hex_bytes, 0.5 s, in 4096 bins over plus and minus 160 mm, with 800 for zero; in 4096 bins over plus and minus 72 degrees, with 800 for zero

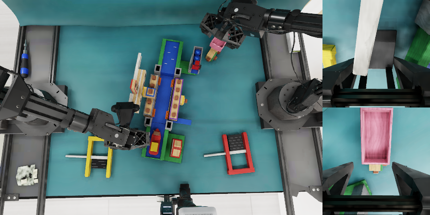R 215 690 407, 12 97 22, 84 2 -54, 62. L -114 774 33, 0 100 -1, 100 0 4, 51. Camera 800, 0 98 21, 100 0 0

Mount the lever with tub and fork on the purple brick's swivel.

7FA80380A80080080007A8008008008008008006EB
